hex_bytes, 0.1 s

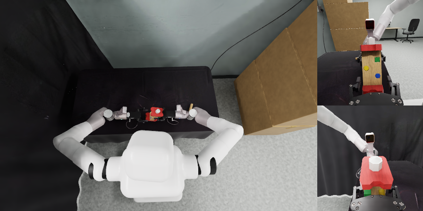R -8 1028 314, -100 -9 -1, -1 0 100, 58. L -81 1048 310, 100 9 2, 2 1 -100, 70. Camera 1189, 1 94 35, 100 -1 0

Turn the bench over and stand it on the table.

800800800800800800C2B7F485777F800800800000
